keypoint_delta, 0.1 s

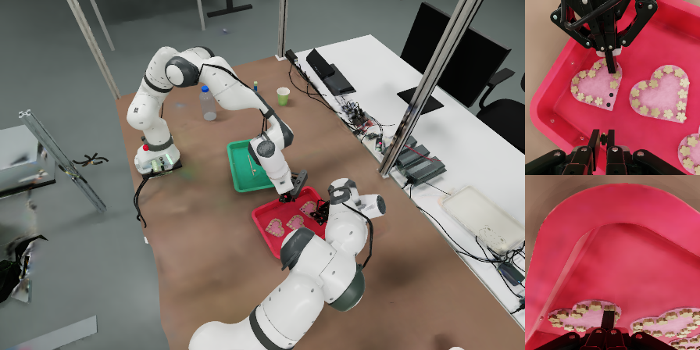R 226 1173 677, -56 76 32, -50 0 -87, 0. L 134 1110 723, 35 94 1, -47 19 -86, 11. Camera 1196, 0 79 61, 100 0 0

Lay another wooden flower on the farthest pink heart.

R499505498502500502498500495 L543554483507497507500500487
